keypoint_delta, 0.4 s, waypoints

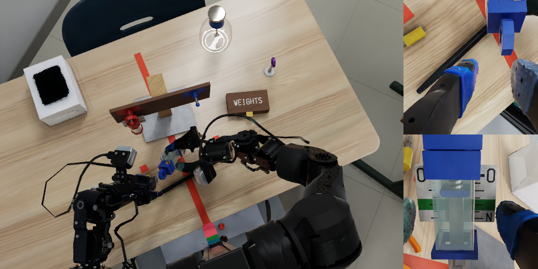R -73 1017 183, -95 28 -10, -28 -74 60, 51. L -120 962 120, 46 81 36, 89 -43 -16, 22. Camera 1105, 0 97 23, 100 0 0

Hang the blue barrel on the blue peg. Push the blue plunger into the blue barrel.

R542497476485474533507498523 L485498499490521467482511489
